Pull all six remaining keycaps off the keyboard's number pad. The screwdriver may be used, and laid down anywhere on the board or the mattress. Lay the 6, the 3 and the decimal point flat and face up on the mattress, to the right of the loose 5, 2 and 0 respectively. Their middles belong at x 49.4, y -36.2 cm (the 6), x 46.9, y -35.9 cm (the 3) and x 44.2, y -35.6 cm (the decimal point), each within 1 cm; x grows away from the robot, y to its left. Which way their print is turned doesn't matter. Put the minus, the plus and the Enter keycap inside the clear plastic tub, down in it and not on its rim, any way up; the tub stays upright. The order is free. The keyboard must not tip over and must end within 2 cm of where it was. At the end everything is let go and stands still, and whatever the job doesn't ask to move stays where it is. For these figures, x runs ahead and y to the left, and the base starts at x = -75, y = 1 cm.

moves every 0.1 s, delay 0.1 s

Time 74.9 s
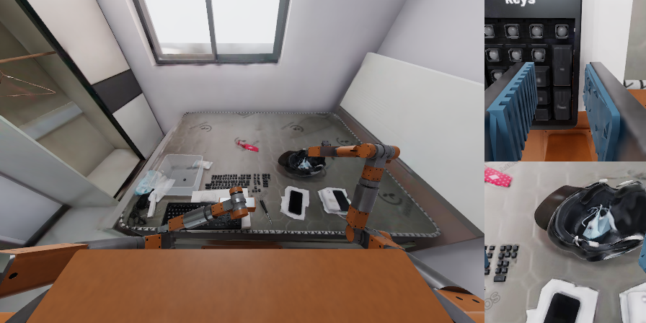C547 R592628385500569572600502498088e600641287 L488680326500598518600500501026e422641289 E500547

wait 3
L500512505e497502499
L500534514e491503499
L497538515501500501500e490504499
L497518507e495502499
L498504500
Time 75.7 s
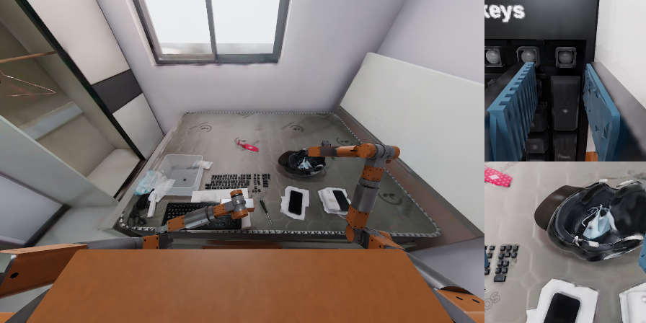C547 R592628385500569572600502498088e600641287 L488690331499598519600500502026e420642288 E500547

hold
hold
hold
L500501500500500500474
L500501500500501500474
L500501500500500500484
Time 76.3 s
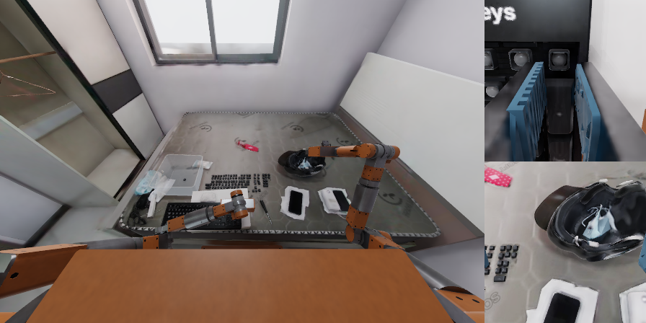C547 R592628385500569572600502498088e600641287 L489690331500598520600499501016e419642288 E500547

L500501501500500500485
L500500500500500500485
L500500500500501495490
L500499500500502490490
L498499500500502489490e487516476
L498500499500502489490e492518469
L499501497499502489490
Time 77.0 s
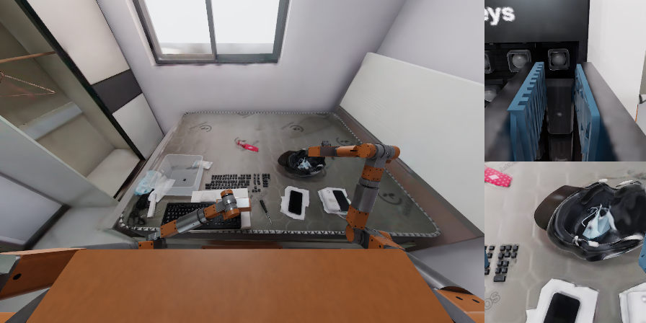C547 R592628385500569572600502498088e600641287 L488690330516597519599485497016e413647281 E500547

L499500499500502489490
L498500499500502489490e490512475
L497500499500502489490e494512472
L499495498499500494490
L499490497
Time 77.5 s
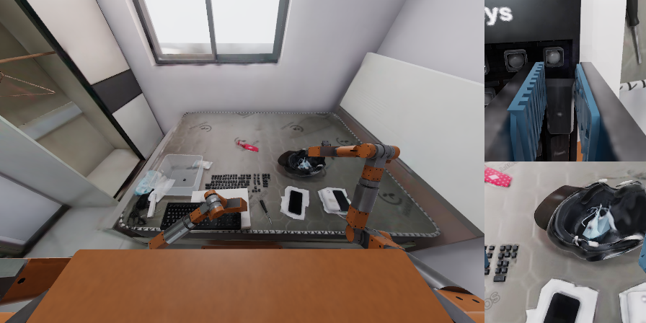C547 R592628385500569572600502498088e600641287 L488689330533592518594467494016e408652271 E500547

L501486499
L500486498e512502494
L500487498e514503492
L502487497
L501487498
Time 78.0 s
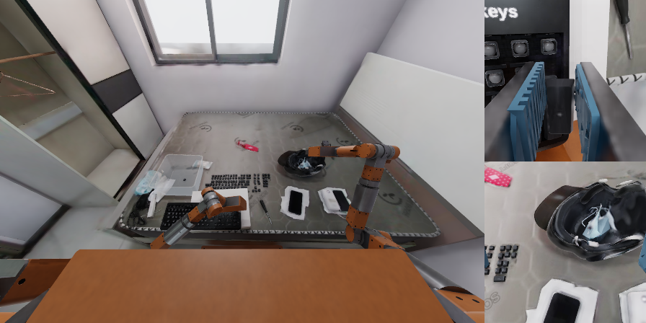C547 R592628385500569572600502498088e600641287 L487681328534593517594467494016e412652270 E500547

L501486498
L501491499e510501495
L501497500e508502494
hold
hold
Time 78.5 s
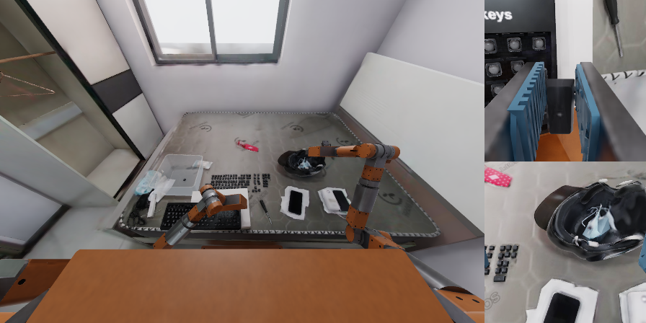C547 R592628385500569572600502498088e600641287 L488677328534592518594467494016e415651270 E500547

hold
L497501504501500500490e498501500
L488503515502500502490e496500504
L475504530503500504490e494498509
L464503542505500505490e492496513
L452503552506500507490e490495516
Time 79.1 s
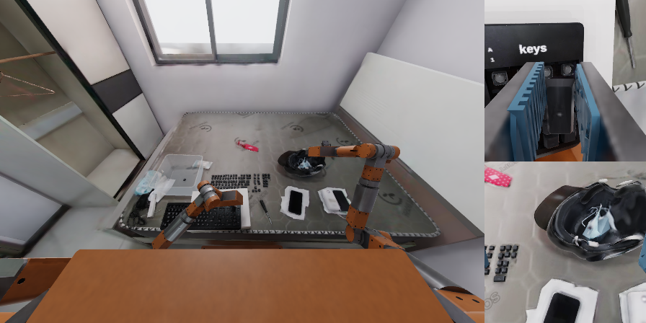C547 R592628385500569572600502498088e600641287 L480678336530593521595470493016e414651272 E500547

L442501558506499508490e489493519
L433498560506499508490e488492521
L427495559505500509490e488490522
L421493556504499508490e488489523
L420490550504499507490e487489522
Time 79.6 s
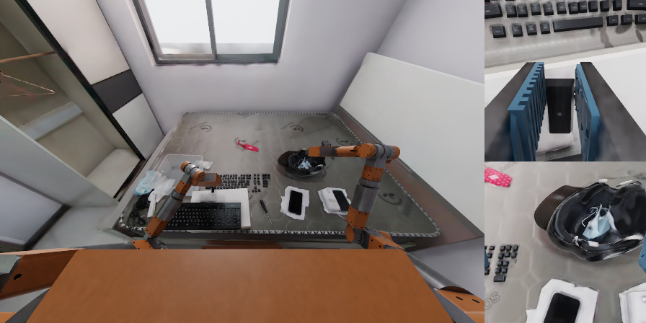C547 R592628385500569572600502498088e600641287 L446677367516594530599486490016e408646282 E500547

L418488544504499507490e487488521
L421487538503500506490e488487520
L429488529502501504490e489487519
L435488523502500503490e490488517
L445490517502500502490e492490514
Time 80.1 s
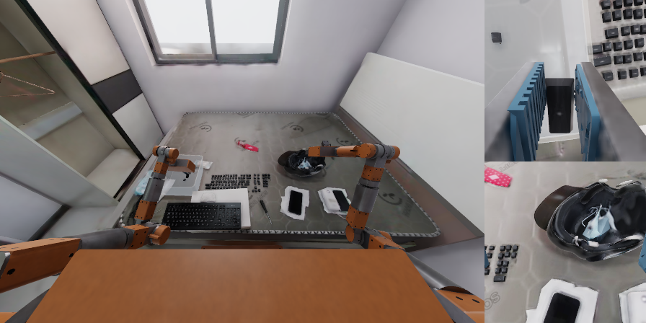C547 R592628385500569572600502498088e600641287 L405672387506593535599498488016e401640292 E500547

L457492511e494492511
L469494507501500501490e495494508
L483497504e497497504
L494499501e499499502
hold
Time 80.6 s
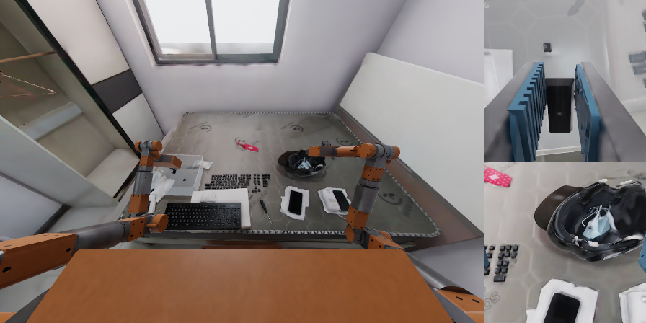C547 R592628385500569572600502498088e600641287 L387669391504593537599500488016e398636297 E500547

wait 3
L500505503e498501500
L500518510e492500500
L499535516500501500490e485500499
L495549517499501501490e479500498
L489561513498499501490e475499498
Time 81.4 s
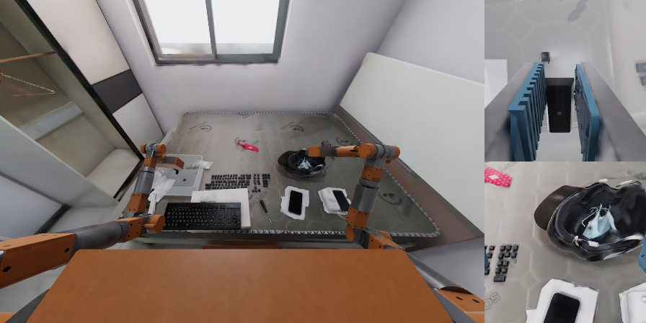C547 R592628385500569572600502498088e600641287 L387678397505593538599500487016e394636296 E500547

L483566506497497500490e475499497
L477567498497496500490e475498497
L474560493498495500490e478498496
L474547490498495501490e483498497
L483528491498497501490e490499498
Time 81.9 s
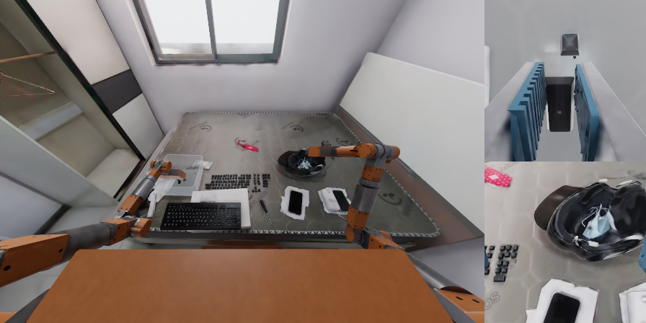C547 R592628385500569572600502498088e600641287 L376714398502594534600500495016e382635295 E500547

L493510496e496500500
L498502499
hold
hold
hold
L500501500500500500533
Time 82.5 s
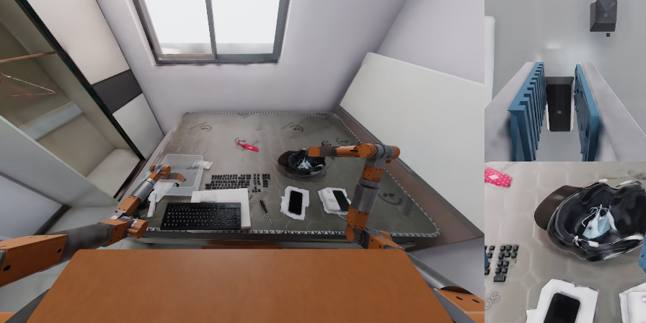C547 R592628385500569572600502498088e600641287 L374716397501594534600500496016e380635295 E500547

L500501500500500500533
L500501500500500500526
L500501500500500500514
hold
hold
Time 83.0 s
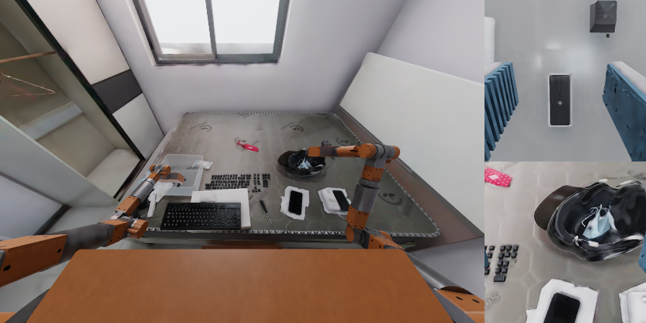C547 R592628385500569572600502498088e600641287 L374716397501594534600500496048e380635295 E500547

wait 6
L506494504501501500500e505501501
L519476511502503500500e517503503
L533454517504505500500e533503506
L536437517505505501500e545503507
L531429508505503501500e554501508
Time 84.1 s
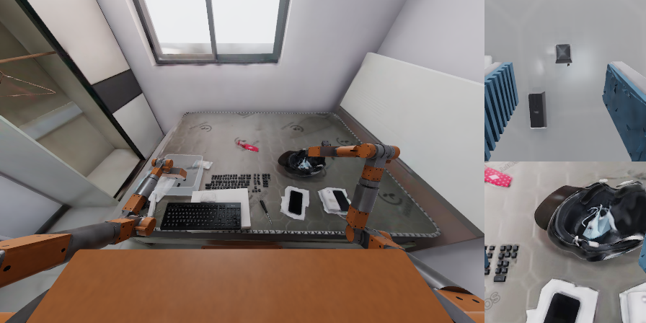C547 R592628385500569572600502498088e600641287 L382702402502593537600502490048e390635296 E500547

L521431494503500500500e557498506
L514441480501497499500e557495504
L508454471499495498500e551493502
L505470469497495497500e540493501
L503485479498496497500e525495500
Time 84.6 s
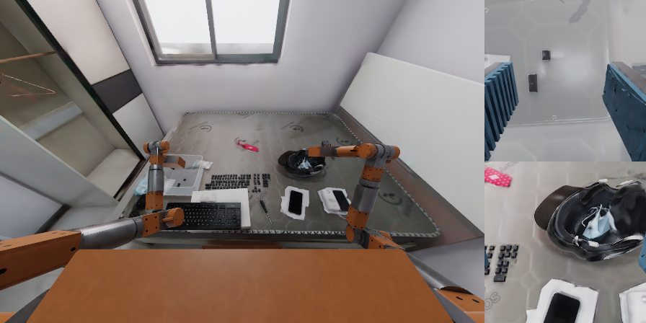C547 R592628385500569572600502498088e600641287 L390671393501592538600502494048e416634298 E500547

L502495492e510499499
L502500499
hold
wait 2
L502500499500501501500e500501499
L509501498499504502500e500503497
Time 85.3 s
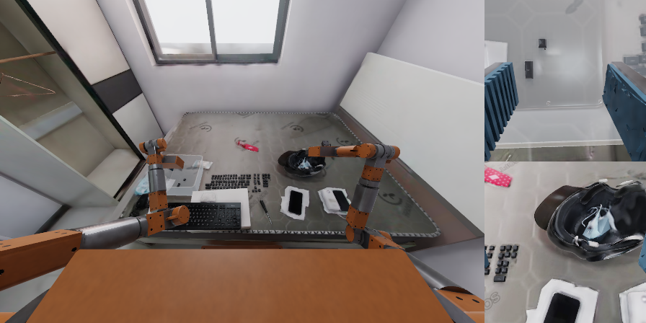C547 R592628385500569572600502498088e600641287 L391668390501593537600500496048e422633298 E500547

L518503497498508503500e501505495
L527504495498511505500e502507492
L537506492497514507500e504510488
L545508487497517508500e504511486
L552510482496520508500e505512484
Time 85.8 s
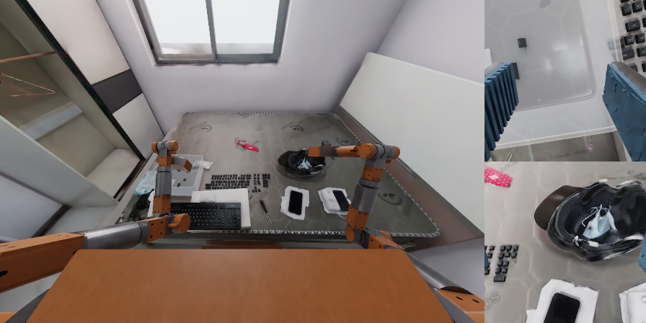C547 R592628385500569572600502498088e600641287 L404670387500594534597509476048e422635294 E500547

L558512477495522508500e506512483
L563512472496524508500e506512481
L567514464496525508500e507513478
L568514459496526508500e508512478
L567514453496526508500e509511478
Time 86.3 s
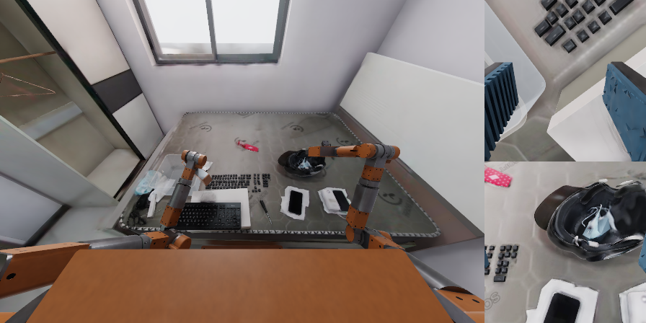C547 R592628385500569572600502498088e600641287 L437675372497596527575520437048e426642285 E500547

L566513447496526507500e509511477
L563511444496526506500e509510478
L558509442497525505500e509509478
L553507441498523504500e509508478
L547505442498521504500e509507479
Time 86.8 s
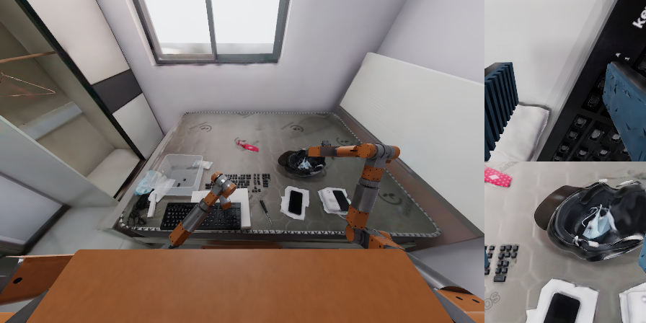C547 R592628385500569572600502498088e600641287 L470681343497598522535522409048e430647273 E500547

L539503448498519503500e508505482
L532502453498517502500e507504484
L524502461499513501500e505504486
L516501473499509501500e504503490
L509500483499505501500e503501495
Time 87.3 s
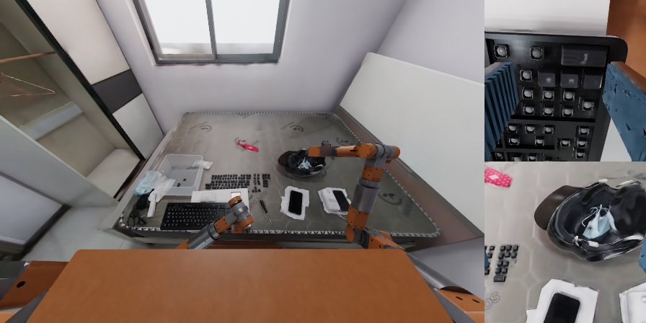C547 R592628385500569572600502498088e600641287 L489682316499598519502519402048e434649265 E500547

L504500494e501501498
hold
hold
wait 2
L501513502e495503498
L502536506500500499500e487506495
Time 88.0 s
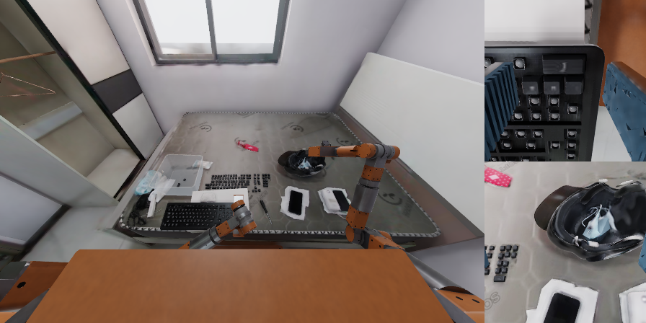C547 R592628385500569572600502498088e600641287 L491683316500598520501520402048e434649263 E500547

L500540505499500499500e486507494
L497521501e493504497
L498504500
hold
hold
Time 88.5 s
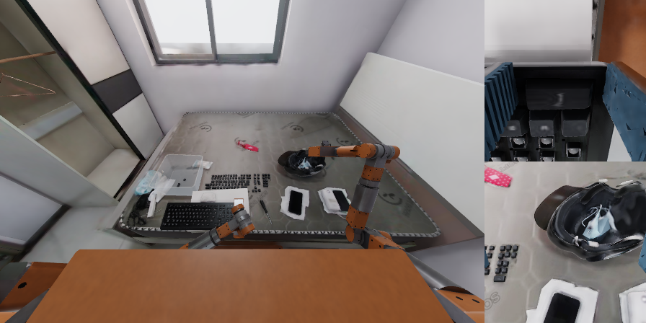C547 R592628385500569572600502498088e600641287 L490693317500598519501519402048e431651262 E500547

hold
L500501500500500500460
L500501500500500500460
L500501500500500500462
L500500500500500500465
L500501500500500500465
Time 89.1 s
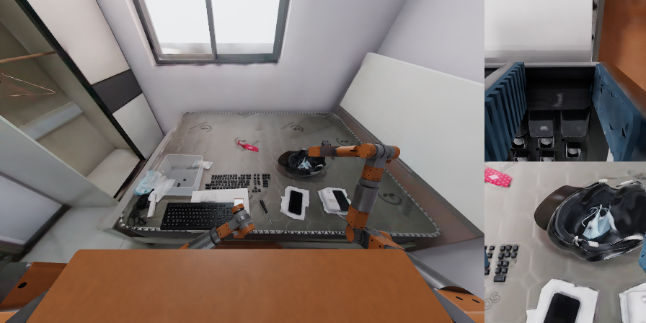C547 R592628385500569572600502498088e600641287 L490693317500598519501519402036e431650263 E500547

L500501500500500500465
L500499500496500500490
L500498500491500500490
L500498500490500500490
L501497501491500499490e517494503
L501497501491500499490e516493504
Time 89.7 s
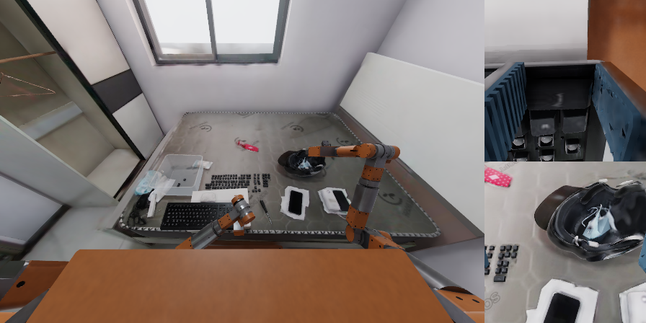C547 R592628385500569572600502498088e600641287 L490692317501600507501507400036e434648265 E500547

L501498500490500500490
L500493500494500500490
L501487499
L501487498
L501487498
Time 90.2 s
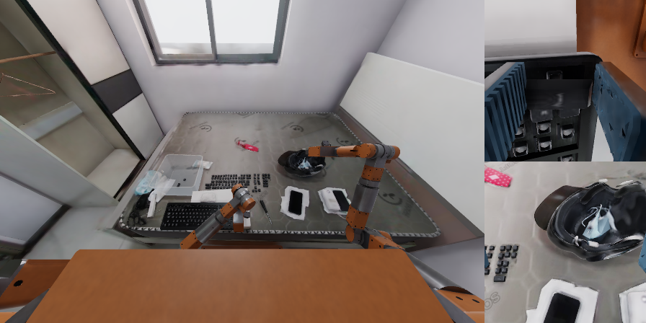C547 R592628385500569572600502498088e600641287 L490689316501600495501495400036e440645268 E500547

L500487498
L500487498e499499506
L500487498e498499507
L501486498
L500491499
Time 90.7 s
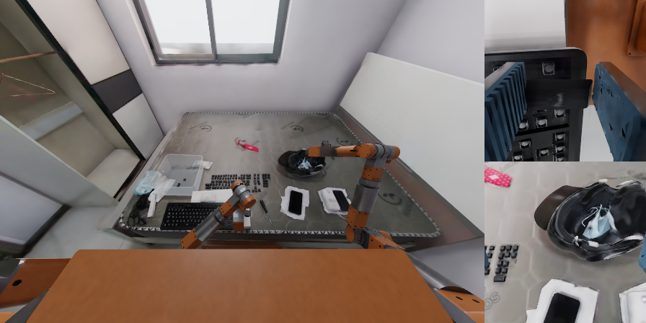C547 R592628385500569572600502498088e600641287 L490681315501600495501495400036e441644270 E500547

L500498500
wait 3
L498501503501499500490e499501501
L493502513501495499490e497500503
L485502527501489499490e495499508
L476502540502484499490e492499512
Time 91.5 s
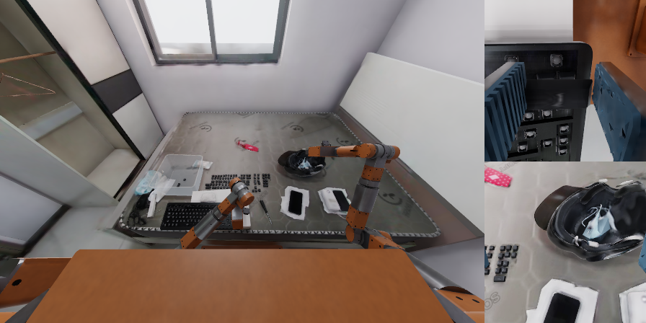C547 R592628385500569572600502498088e600641287 L488680318502600496506496400036e440644271 E500547

L468502551504480498490e489498515
L458500558505476497490e487498517
L449498563505473497490e486496519
L441496565506471496490e486495521
L433493565507470496490e485494521
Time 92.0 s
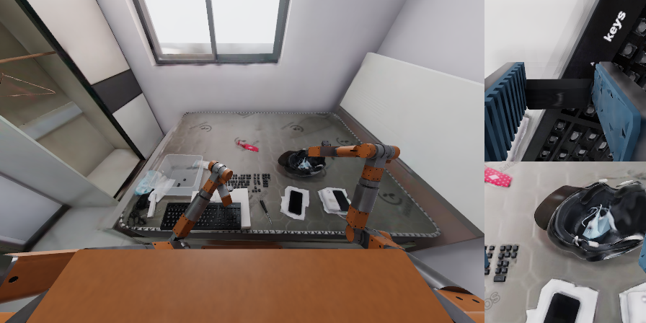C547 R592628385500569572600502498088e600641287 L467679348507600507548502412036e434642280 E500547

L425490562507469496490e485492522
L422489556507469495490e486491521
L421488548507470495490e487491520
L421487540507471495490e487491519
L426487532507474495490e488491517
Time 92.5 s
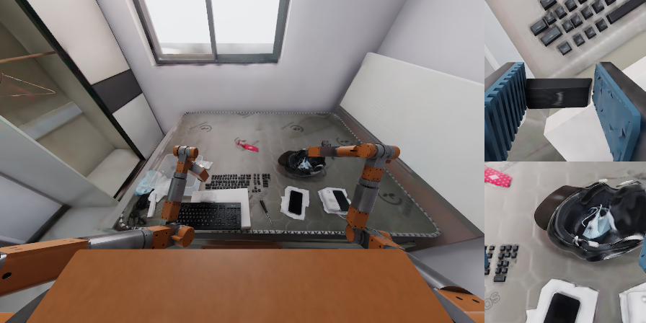C547 R592628385500569572600502498088e600641287 L422673380507596526591505459036e426637291 E500547

L431489525507476495490e490491515
L440491517506479496490e492492513
L451492511504483497490e493493511
L464494507503488497490e495494509
L480498503502493498490e498497505
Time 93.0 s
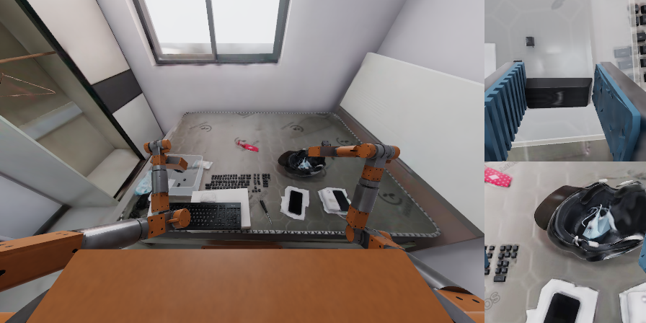C547 R592628385500569572600502498088e600641287 L394669389502593536600501491036e422633297 E500547

L493500501e499499501
hold
hold
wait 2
L501505504e496502500
L501518516501502501490e486505499
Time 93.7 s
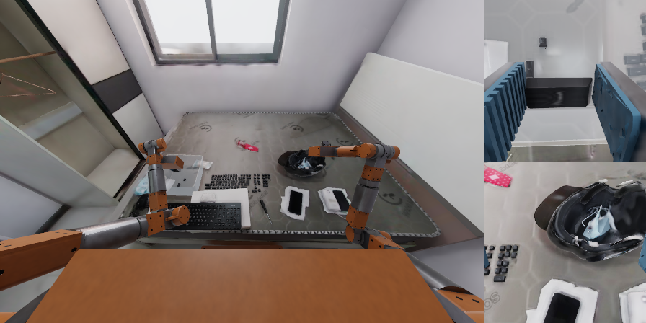C547 R592628385500569572600502498088e600641287 L391669390502593538600500496036e419633298 E500547

L502535525501504502490e473508498
L501554525500503502490e463510496
L497569517498502501490e457510494
L491577504497500500490e457508493
L484575492496497499490e462507492
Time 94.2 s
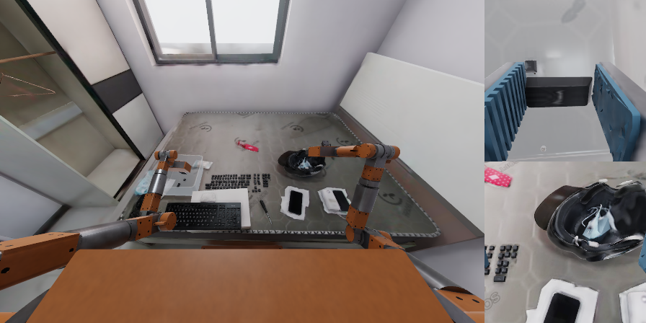C547 R592628385500569572600502498088e600641287 L392694402502592539600501492036e405636297 E500547

L481561486496497500490e469504494
L484539488497498501490e480502496
L493515494e493501499
L498503498
hold
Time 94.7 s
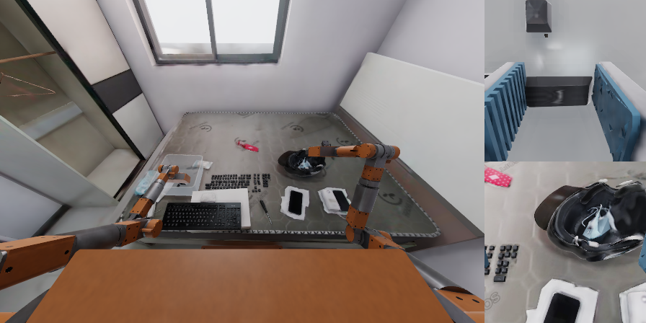C547 R592628385500569572600502498088e600641287 L384716397501594534600501496036e393638294 E500547

hold
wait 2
L500501500500500500515
L500501500500500500515
L500500500500500500512
hold
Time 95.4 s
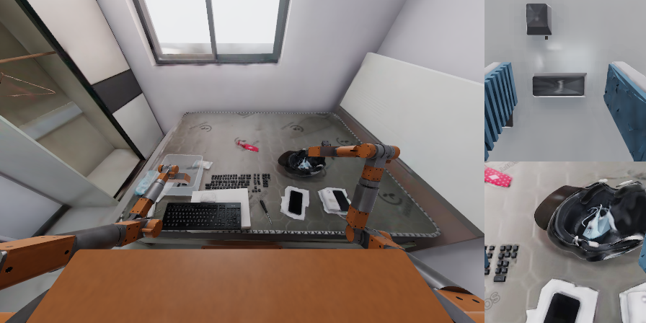C547 R592628385500569572600502498088e600641287 L384716397501594534600501496049e393638294 E500547

hold
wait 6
L502495501e501500501
L505480503e504500501
L509462505501501500500e508500502
L512446504e511500502
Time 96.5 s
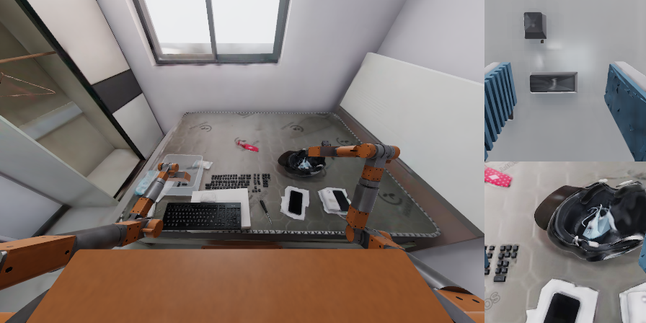C547 R592628385500569572600502498088e600641287 L386710397501594534600501495050e394638294 E500547

L510436500503501500500e513500501
L507434493e514501501
L505438488502500499500e514500501
L503447484502499499500e513500501
L501459486502498499500e510501500
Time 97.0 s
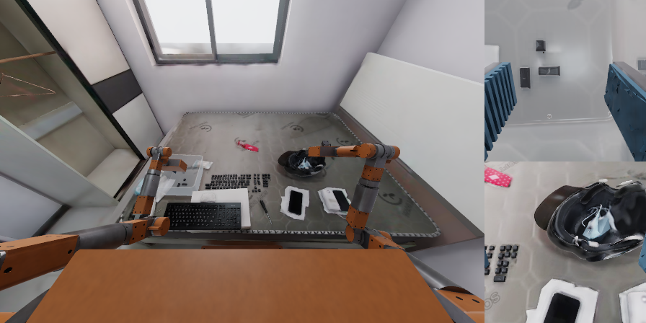C547 R592628385500569572600502498088e600641287 L390677393501593536600501495050e401638295 E500547

L501476491e506501500
L501491497e502501500
hold
hold
hold
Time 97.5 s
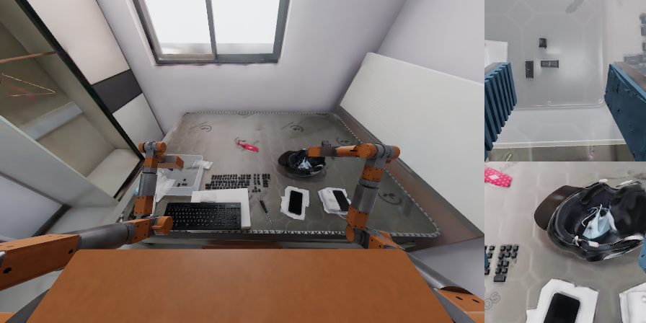C547 R592628385500569572600502498088e600641287 L390668390502593537600500496050e402638294 E500547

hold
L502500499501502501500e498503496
L507500498503509504500e492508490
L517500495505519508500e484513483
L531503488506528510500e477516476
L546509477506535511500e471518469
L560515462505540510500e469518465
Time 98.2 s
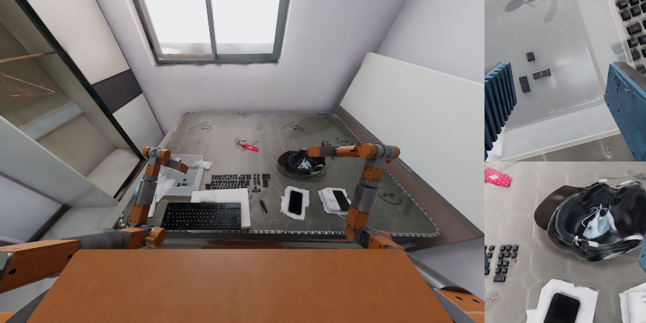C547 R592628385500569572600502498088e600641287 L402668386505590544592513463050e396643287 E500547

L573522443503545508500e468516461
L578527425501546506500e468513460
L577529409499545502500e470511460
L567525403497541499500e473507463
L553518406496535497500e478505469
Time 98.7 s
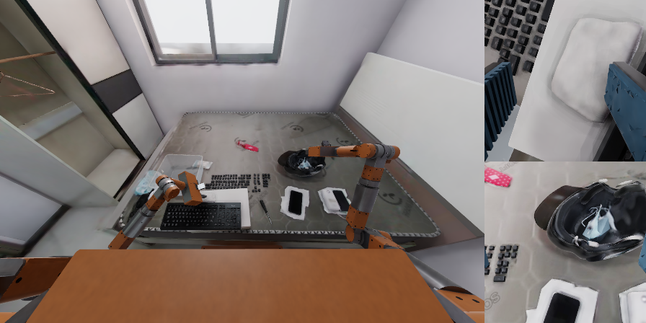C547 R592628385500569572600502498088e600641287 L441680349531589533533523408050e380650268 E500547

L537511424496526496500e483503476
L521507453498515498500e490501486
L507503482499505499500e495501494
L501501496
hold
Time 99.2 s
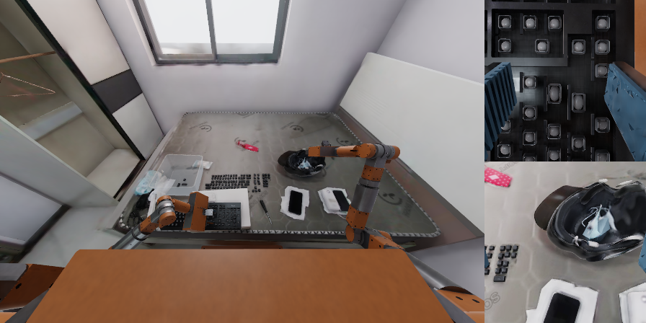C547 R592628385500569572600502498088e600641287 L456684321543589516501517402050e373651259 E500547

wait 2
L500509503e499501498
L500525507501500501500e499502494
L499528507e499502493
L499515502e499501496
L499504500
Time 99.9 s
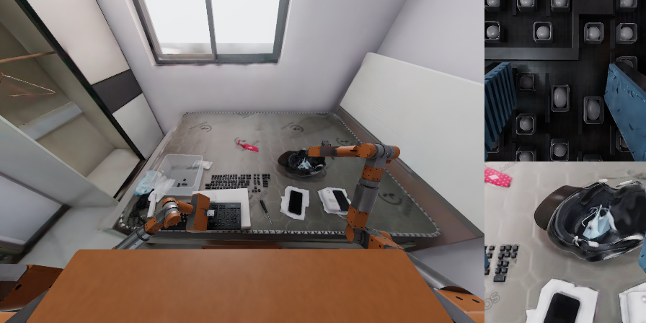C547 R592628385500569572600502498088e600641287 L455692324542589517501518402050e373651257 E500547

hold
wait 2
R495504500e498501500
R480513498497499501500e493503499
R461524495494499502500e487504499
R443533491492498503500e480506497
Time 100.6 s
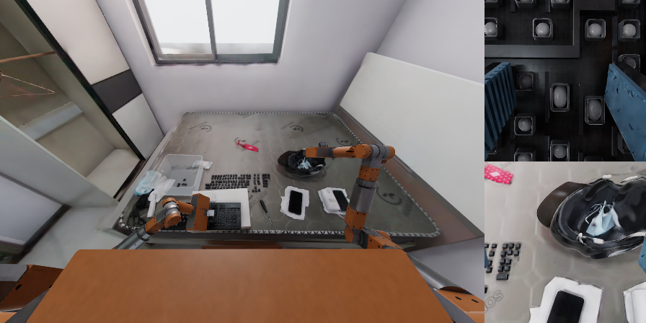C547 R584633384499572570600503498088e596642287 L455692324542589517501518402050e373651257 E500547

R428540485490498503500e474507495
R417545477490498502500e470508494
R409548468490497501500e467508491
R406548459489498500500e464507490
R409543453491499499500e463506490
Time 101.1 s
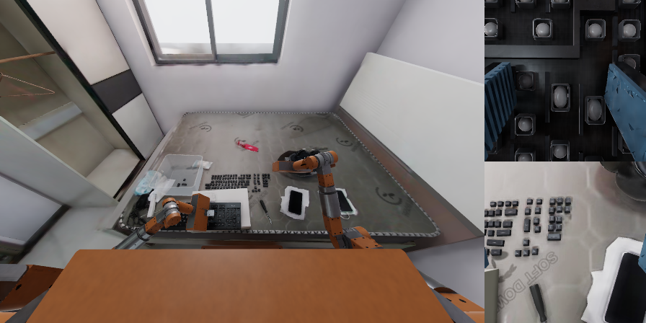C547 R540657370495584554600507500088e581645283 L455692324542589517501518402050e373651257 E500547

R412539447494498498500e464505488
R418536442495498497500e465504487
R426530442497498497500e466502488
R436523445500499497500e470501488
R446519449502499497500e472500488
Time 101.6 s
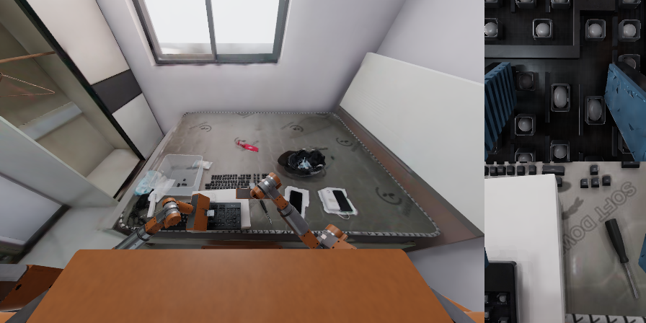C547 R499674341498588548600502500088e564647277 L455692324542589517501518402050e373651257 E500547

R457514456503499498500e477499490
R466509463503499499500e481499492
R477506474e486499494
R487504485501499499500e491499497
R495501495e496500499
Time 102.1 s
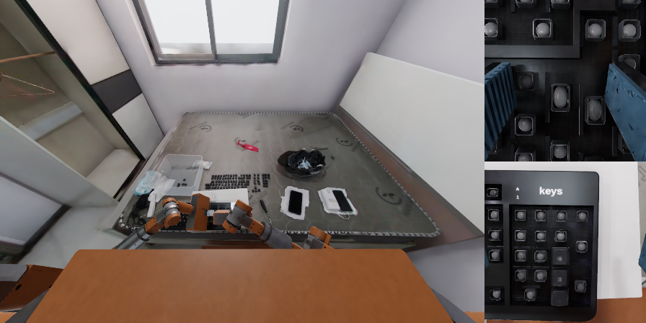C547 R483679324500586552600499502088e555646273 L455692324542589517501518402050e373651257 E500547

hold
hold
hold
hold
R500506501500500501460
R500510502500500501460
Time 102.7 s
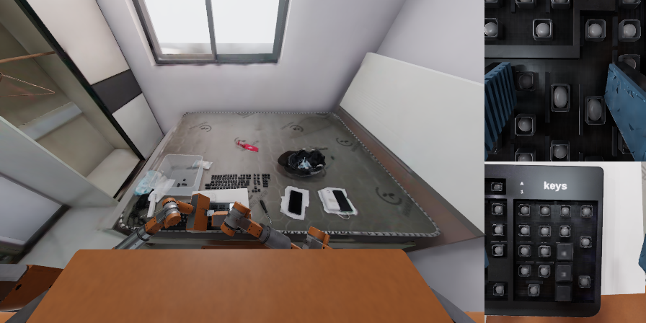C547 R483679324500585552600499502084e554646273 L455692324542589517501518402050e373651257 E500547

R501510501500501500460
R501509501500501500462e498505486
R500508501500500500474e498506484
R500509499499500500487
R500507500500500501495
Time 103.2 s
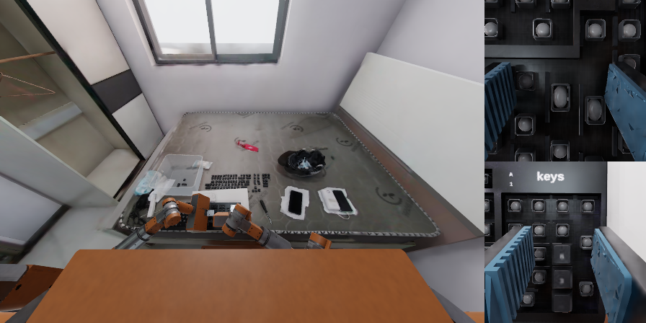C547 R483684325500586552600500501032e554648268 L455692324542589517501518402050e373651257 E500547

R500506501
R501506500
R500505501e497503489
R500505501e496503487
R501505500
